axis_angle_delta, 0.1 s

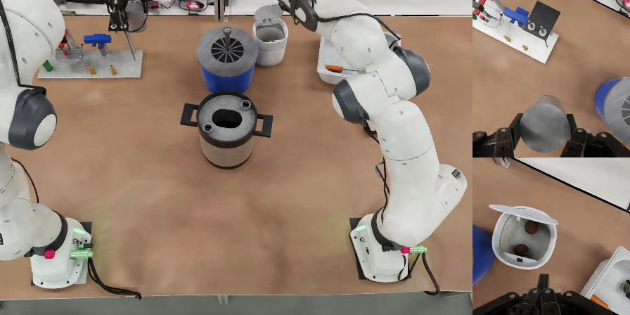R 743 -258 266, 20 0 -98, 44 -89 9, 0. L 572 247 427, 11 7 -99, 46 -89 -1, 55. Camera -288 -23 1250, 42 -2 -91, -2 -100 2

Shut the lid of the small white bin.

right position: 1.1 3.6 2.1; rotation: 0.46 -0.23 -0.86 10.3
left position: 0.4 6.0 1.1; rotation: 0.00 -0.06 1.00 10.1; gripper: 1.5
